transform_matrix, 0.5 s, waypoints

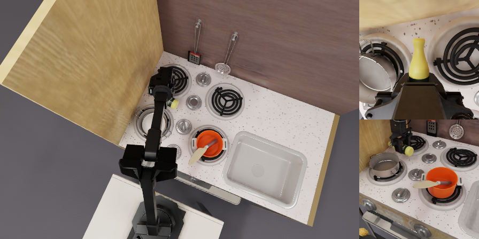R 361 134 48, -11 1 -99, 98 -14 -11, 31. Camera 144 -15 772, 23 11 -97, 40 -91 -1
matrix: 0.137 0.985 -0.107 0.361 0.991 -0.137 0.006 0.134 -0.009 -0.106 -0.994 0.048; gripper: 0.031

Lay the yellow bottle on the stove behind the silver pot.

matrix: 0.072 0.989 -0.126 0.360 0.997 -0.072 0.002 0.144 -0.007 -0.126 -0.992 0.032; gripper: 0.018
